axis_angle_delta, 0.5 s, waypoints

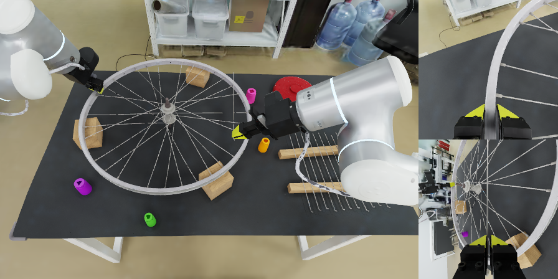R 534 -86 185, 12 75 -65, -5 -65 -76, 4. L 797 388 84, 32 -13 -94, -39 -92 0, 14. Camera 150 15 722, 56 -4 -83, -1 -100 4

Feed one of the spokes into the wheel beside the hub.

right position: -1.9 8.0 0.0; rotation: -0.78 0.37 -0.51 8.0; gripper: 0.0
left position: 0.1 0.0 0.1; rotation: 0.21 0.51 0.84 0.5; gripper: 0.0
